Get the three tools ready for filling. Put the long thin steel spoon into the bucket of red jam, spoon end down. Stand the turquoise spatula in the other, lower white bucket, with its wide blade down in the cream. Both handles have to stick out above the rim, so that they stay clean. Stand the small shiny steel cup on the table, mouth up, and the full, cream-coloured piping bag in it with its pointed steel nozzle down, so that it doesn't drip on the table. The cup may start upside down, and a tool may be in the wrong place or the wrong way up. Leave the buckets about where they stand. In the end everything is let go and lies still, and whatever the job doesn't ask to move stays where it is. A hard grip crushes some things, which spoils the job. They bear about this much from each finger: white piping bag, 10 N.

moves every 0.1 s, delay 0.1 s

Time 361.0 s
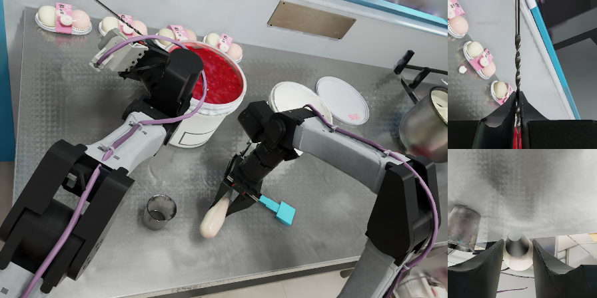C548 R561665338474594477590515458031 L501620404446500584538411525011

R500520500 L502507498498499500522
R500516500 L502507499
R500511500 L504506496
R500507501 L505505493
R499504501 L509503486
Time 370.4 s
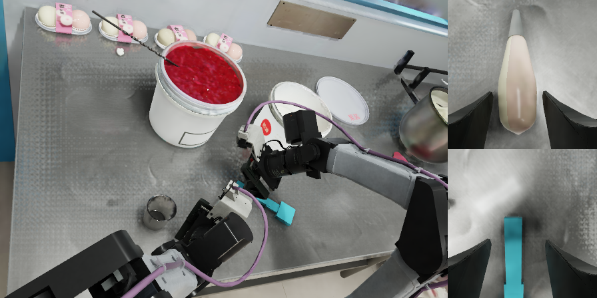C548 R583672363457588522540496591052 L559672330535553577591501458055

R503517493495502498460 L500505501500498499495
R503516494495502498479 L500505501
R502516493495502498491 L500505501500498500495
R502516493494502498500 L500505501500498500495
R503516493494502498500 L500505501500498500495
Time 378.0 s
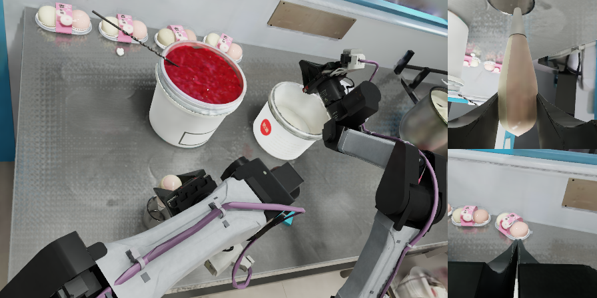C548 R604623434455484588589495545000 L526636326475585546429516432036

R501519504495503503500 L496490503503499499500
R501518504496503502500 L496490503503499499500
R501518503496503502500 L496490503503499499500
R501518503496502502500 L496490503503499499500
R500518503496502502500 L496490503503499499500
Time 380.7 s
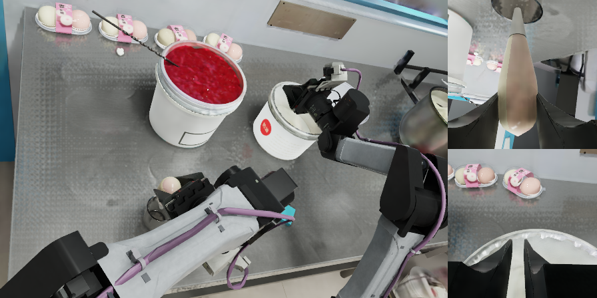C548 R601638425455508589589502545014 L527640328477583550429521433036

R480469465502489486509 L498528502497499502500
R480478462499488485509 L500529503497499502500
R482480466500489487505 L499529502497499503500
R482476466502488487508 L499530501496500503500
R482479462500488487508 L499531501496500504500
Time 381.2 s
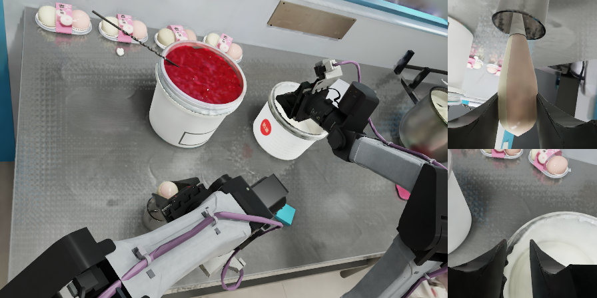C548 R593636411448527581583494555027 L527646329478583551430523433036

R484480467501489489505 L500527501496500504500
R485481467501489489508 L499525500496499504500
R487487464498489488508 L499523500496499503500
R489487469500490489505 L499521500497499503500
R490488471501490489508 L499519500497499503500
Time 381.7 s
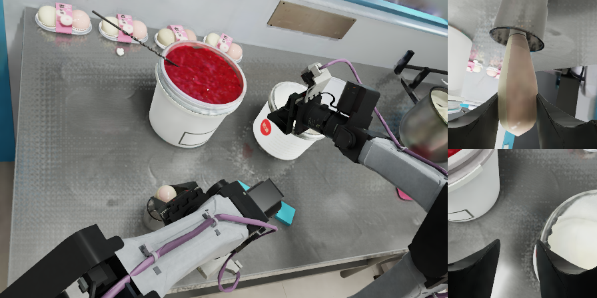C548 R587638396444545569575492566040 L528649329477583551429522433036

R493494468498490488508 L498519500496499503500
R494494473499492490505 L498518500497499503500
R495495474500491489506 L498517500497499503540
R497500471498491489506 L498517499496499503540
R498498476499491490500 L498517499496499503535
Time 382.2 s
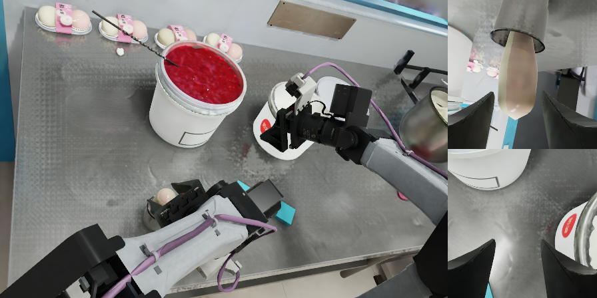C548 R584643383444562556566492575052 L528650329477583551429522433064

R499502477499491490500 L499517499496499503512
R500506474497490489500 L499517499496499503507
R499503479498491492500 L499517499496500503500
R500507480498491491500 L499517499496500503500
R501513479495490490500 L498517499496499503500
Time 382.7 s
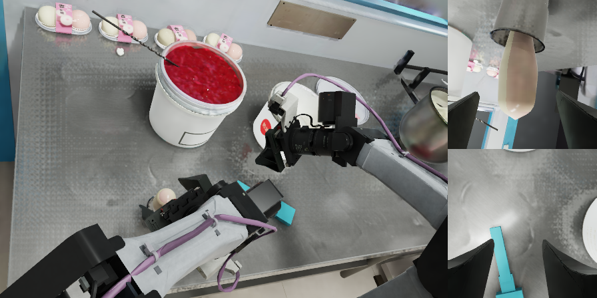C548 R584650372449575541557494582053 L528650329477583551429522433086

R501512482496491492500 L498517499496499503500
R501518486495490492500 L500513497496499503500
R502528485492490490500 L501510495496499503500
R501523489494491492500 L502509496497500502500
R500519494496492494500 L507498492
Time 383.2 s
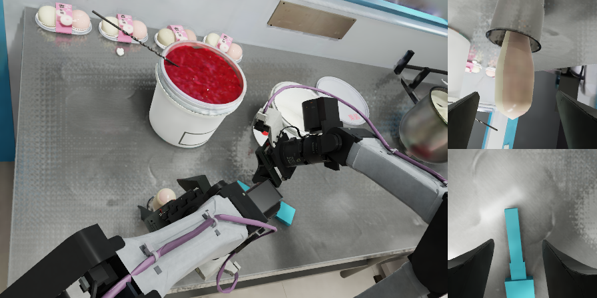C548 R584660364456586526549498587053 L527650329476583550429521433086

R501517497497493495500 L509487486
R500515497498494497500 L514474483
R499510499500496498500 L519466485501499497500
R499503501501496500500 L517467488502498496500
R498500502502497501500 L515470491502498496500
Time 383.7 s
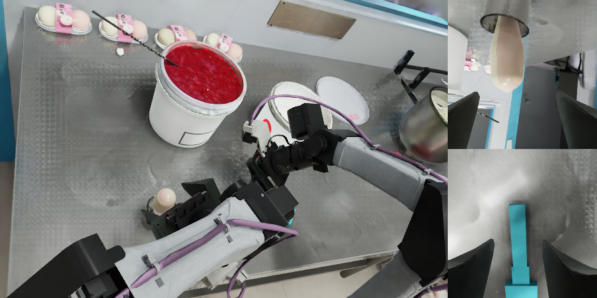C548 R585667361460590519545501589053 L528642323473584548428515432086

R498499503502497501500 L512476493501498496500
R498497503502497501500 L511481495501498497500
R498497503502497501500 L510487495
R497497503502497502500 L510491495
R497497503502498502500 L510495496
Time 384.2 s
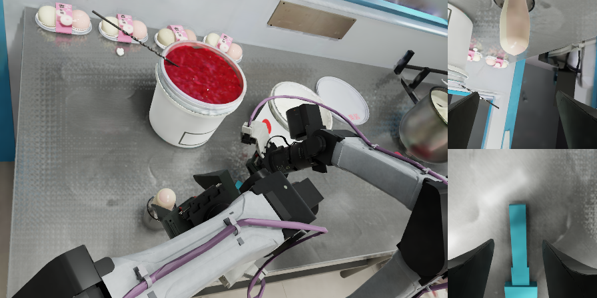C548 R585667361461590518544501590053 L530631321474583549429518432086

R497497503502498502500 L509497497
R497497502502498502500 L509499498
R497497502502498502500 L509500498
R498497502502498502500 L509500498
R498497502502498502500 L510504498
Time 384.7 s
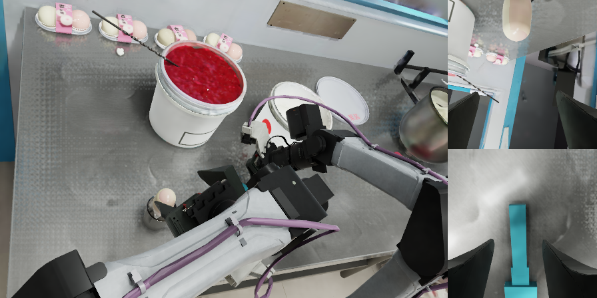C548 R585667361461590518544501590053 L530626320475583550430520432086

R497497502502498502500 L510508498
R497497503502498502500 L509510499
R497497503502498502500 L509510499
R497497503502498502500 L508510499
R497497503502498502500 L508510499
R497497503502498502500 L509510499
R498497502502498501500 L508510499
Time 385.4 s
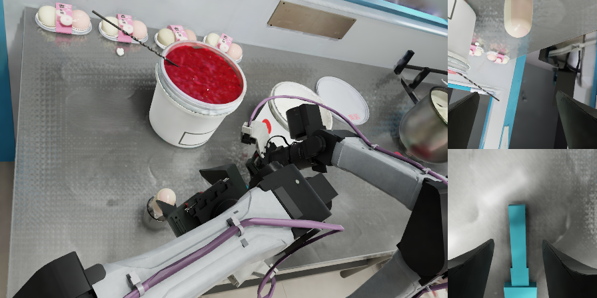C548 R585667362461590519544500590053 L530625320476583550430520432086

R498497501 L508510499
R498497500 L508510499
R498497500 L508510499
R498497500 L508510499
R498497500 L507509499
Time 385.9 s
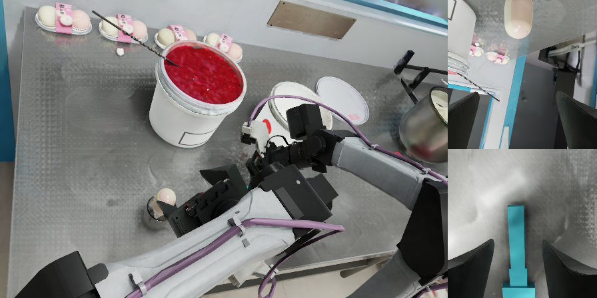C548 R585667362461590519543500590053 L531626320475583549430520431086

R498497500 L505505499
R498497500 L503502500
R498497500 L501500500
R498497500
R498498500
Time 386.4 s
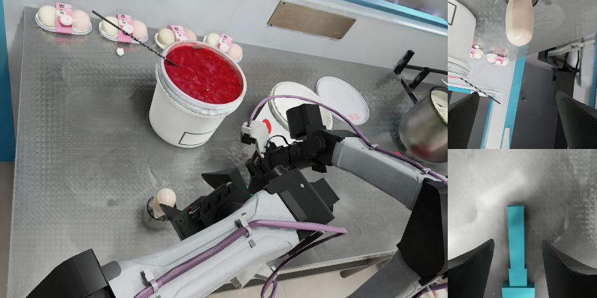C548 R585667362460590519543499590053 L532627320474583549430519431086

R498498500
R499498499
R499498499
R499498500
R499497500
R499497500
R499497500
R499497500
R499497500
R499500500
R499502500
R499508499
R499513498500499501500
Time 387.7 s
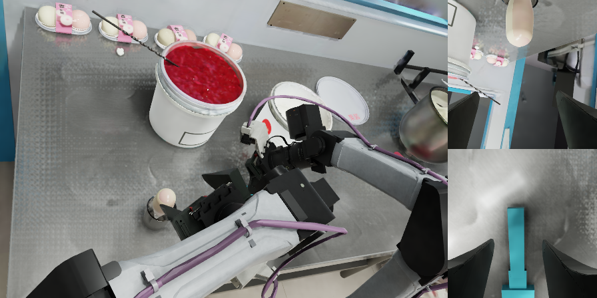C548 R584668362460589520542499591053 L533627319475584548430519431086

R500511497
R500512497
R500513499
R500515498
R501514497497500499500
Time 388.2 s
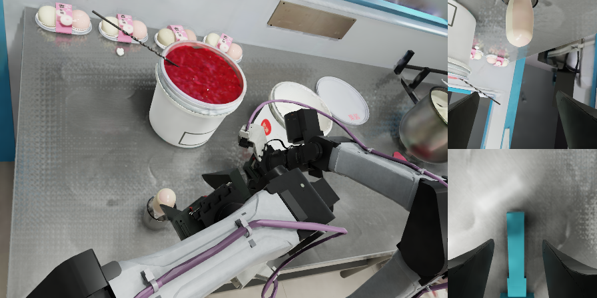C548 R584670362458588522542498591053 L533627319475584548430519431086

R501516496496500499495
R501517497496500499495
R501517497497500499500
R501516497497500499500
R501515496497500499500
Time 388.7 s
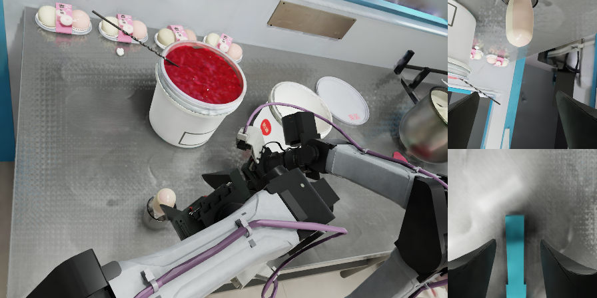C548 R584673362458588521541498591049 L533627319475584548430519431086

R502513497497500499460
R502512496497500499460
R501510497497500499470
R501510497497500499482
R501510497497500499482
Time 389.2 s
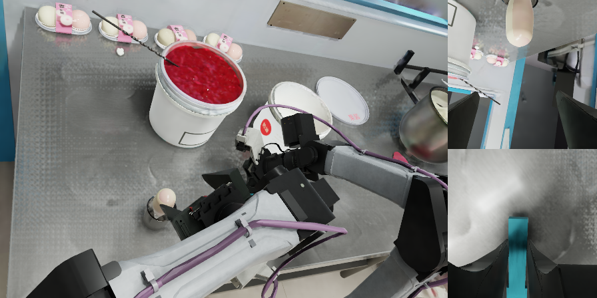C548 R584674362458588521541498591019 L533627319475584548430519431086

R502510497497500499482
R502510497497500499490
R501510497497500499490
R502510497497500499490
R502510497497500499490
R502510497497500499490
R501510497497500499490
R502510497497500499490
R502510497497500499490
R502509498497501498490
R502509498497501498490
R502509498497501498490
R502508498
R502508498
R502508498
R502508498
R502508498
R502508498
R502503498
R502498499
R502484501500502500490
R503470503503503502490
R503451510509506506490
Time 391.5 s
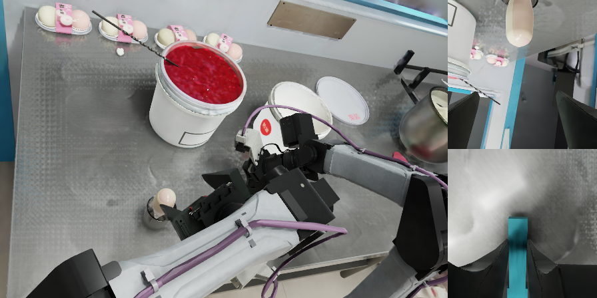C548 R584674361458589518541501591019 L533627319475584548430519431086

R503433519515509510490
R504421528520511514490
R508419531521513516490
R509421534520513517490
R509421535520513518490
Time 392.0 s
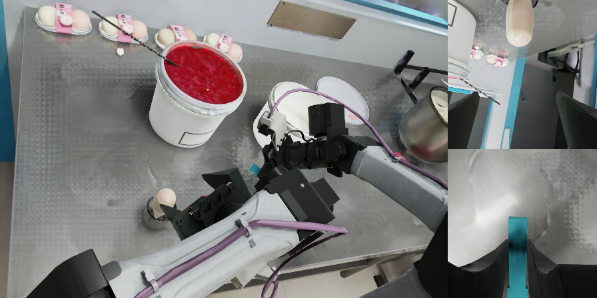C548 R586656365452580535550492586019 L533627319475584548430519431086

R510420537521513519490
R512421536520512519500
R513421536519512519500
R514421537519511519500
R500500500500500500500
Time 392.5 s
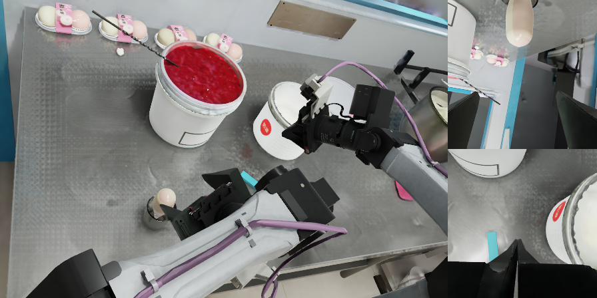C548 R590633381445558560565484574000 L533627319475584548430519431086

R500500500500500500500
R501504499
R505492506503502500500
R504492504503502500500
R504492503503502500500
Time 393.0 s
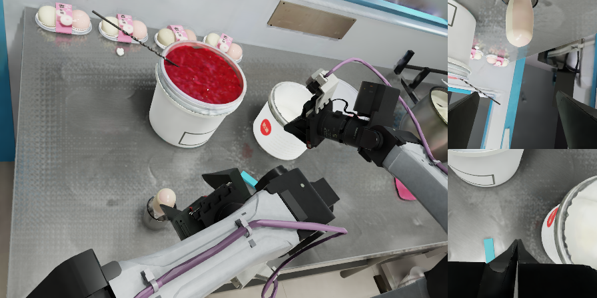C548 R590632382444557561565485574000 L533627319475584548430519431086

R504495501501501499514
R505499499499501497507
R505508494495501493513
R506514492492501490507
R507518490490500486521
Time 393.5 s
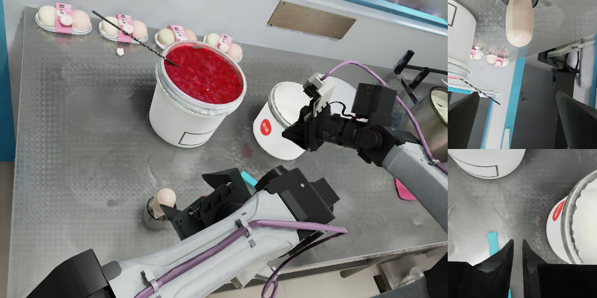C548 R591636379446562556565488575013 L533627319475584548430519431086

R507517491490499484515
R508516492491499483522
R509518492491499483515
R510520493491499482518
R510520495490499482510
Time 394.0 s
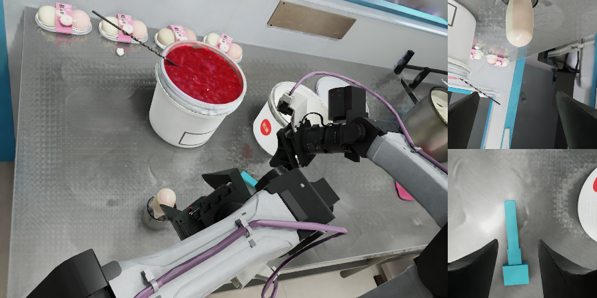C548 R591649369457583536560496580046 L533627319475584548430519431086

R509510502495500487505
R508508506497500488500
R507506506498500489500
R505508505497499490500
R506505505498499492500
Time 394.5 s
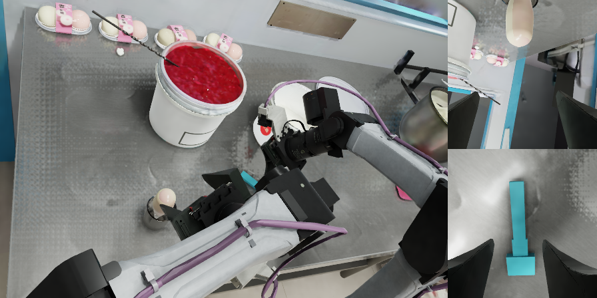C548 R592659366471593522557499582054 L533627319475584548430519431086

R506501507500500493500
R505499508501500494500
R503500508501500495500
R503500508501500495500
R503500507501500496500
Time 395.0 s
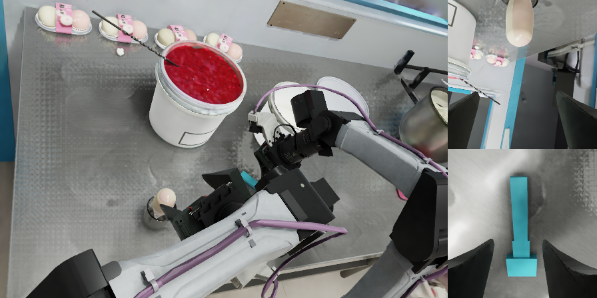C548 R593664365477596516556500583054 L533627319475584548430519431086

R503497508502500497500
R503496508502500497500
R503497508502500497500
R503496508503500498500
R503494508503500498500
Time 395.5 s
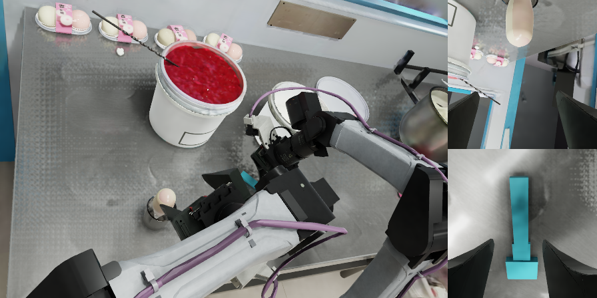C548 R593666365479597513556501583054 L533627319475584548430519431086

R503493508503500498500
R502493508503500498500
R502493509504501498500
R502493509504501498500
R502493508503500498500
R502492508503500499500
R502492509503501499500
R502492509504500499500
R502492509504500499500
R502492508503500499500
R502492508503501499500
R502492509504501499500
R502492509504501499500
R502492508503500499500
R502492508503500499500
R502492508504500499500
R502492509504501499500
R502492508503501499500
R502492508503500499500
R502492509504500499500
R502492509504500499500
R502492508503501499500
R502492508503501499500
R502494509504500499500
R502497510504500498500
R501502511504499498500
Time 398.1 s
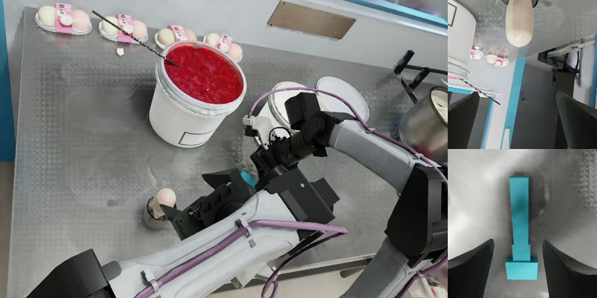C548 R593667365479597513556501583054 L533627319475584548430519431086

R500508511503499498500
R500512509503499498495
R501514506502499498495
R503514502501500497494
R505514500
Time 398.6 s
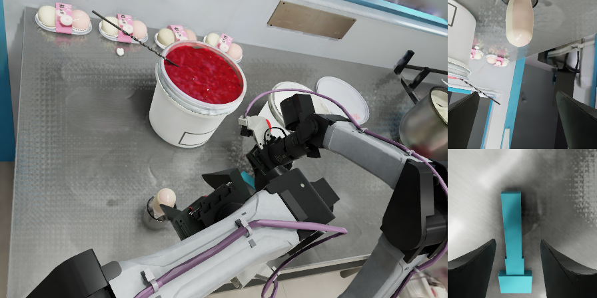C548 R592671368478596516555499584049 L533627319475584548430519431086

R505510500
R505507501
R504503502501500498460
R504502501501500498460
R504501501501500498474
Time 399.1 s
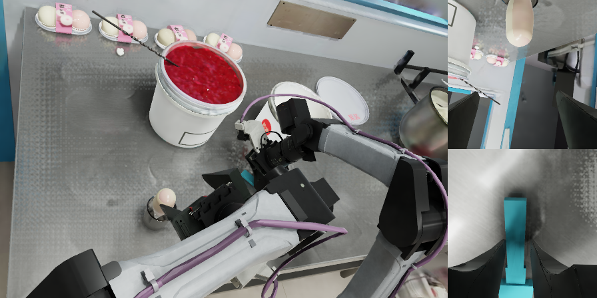C548 R592674368479597515555499584023 L533627319475584548430519431086

R504501501501500498482
R504501501501500498482
R504501501501500498482
R504498501
R504494501
R504487501
R504480501
R503476503
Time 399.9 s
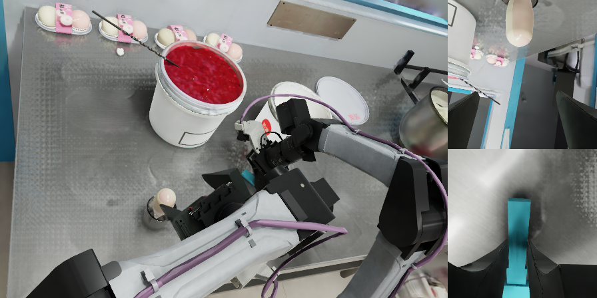C548 R592674367480597513554500584020 L533627319475584548430519431086

R501473509505501500490
R500473513507501501490
R500475512507501501490
R500476512507501501490
R500476512507501501490
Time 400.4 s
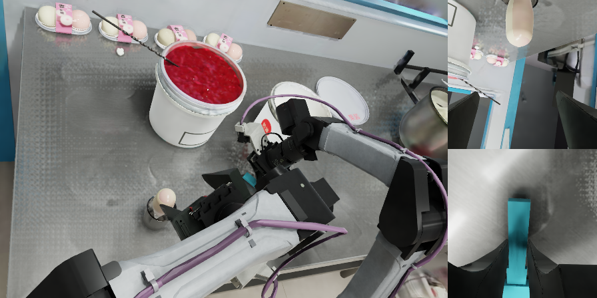C548 R593674365481598511554501584020 L533627319475584548430519431086

R500476512507501501490
R500476512507501501490
R500476512507501501490
R500480511506501501490
R500488506503500500490
R501497501
hold
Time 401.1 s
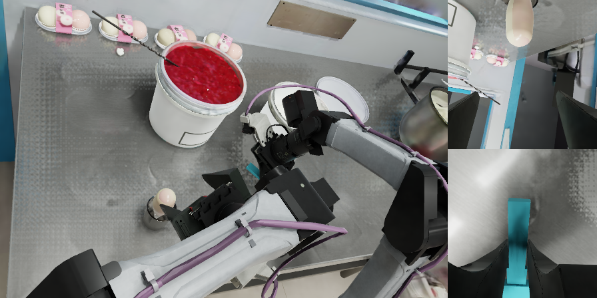C548 R592667368480596517554497584020 L533627319475584548430519431086

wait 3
R500496502501501502490
R500491504503502503490
R500478508506503508490
R500464513510506512490
R499450517514507517490
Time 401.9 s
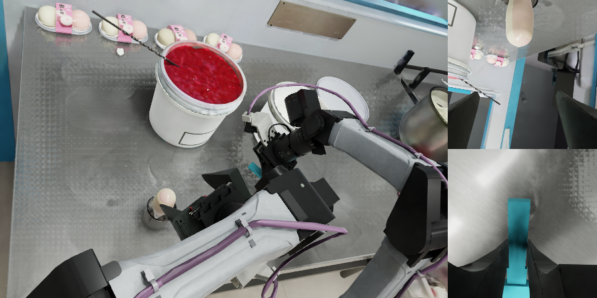C548 R593665368479596519555496583020 L533627319475584548430519431086

R495442519516508521490
R493438518516507523490
R492437517515506524490
R491436518515505524490
R491435520515503524490
